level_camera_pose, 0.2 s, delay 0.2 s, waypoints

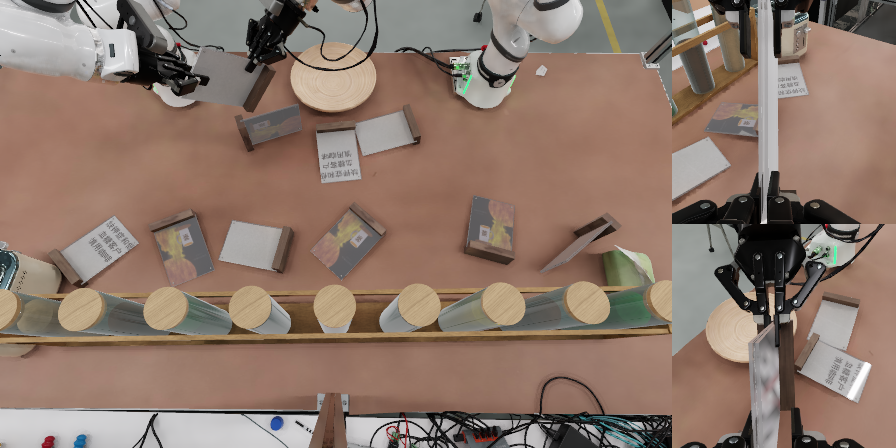R -296 626 577, 57 71 42, 59 2 -81, 25. L -205 675 653, -65 60 -47, -58 1 81, 7. Camera 1046, 0 94 35, 100 0 0
R426657394557571542559502419025 L449669413435560453442501581007

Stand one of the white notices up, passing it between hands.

R425656397558571541558500418000 L448669414435560453442501581000
